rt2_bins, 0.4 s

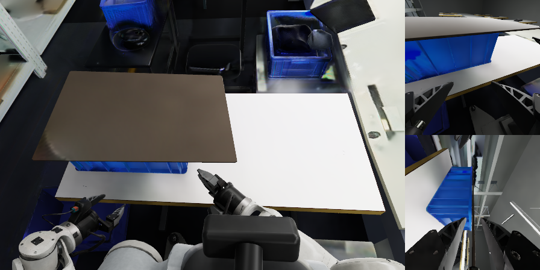R 335 112 200, 63 77 0, 0 0 100, 34. L 245 405 147, 75 -32 -57, -37 -93 4, 82. Camera -23 28 946, 56 10 -82, 7 -99 -8

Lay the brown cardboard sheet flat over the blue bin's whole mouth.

1 128 128 128 128 128 128 147 128 128 128 128 128 128 0
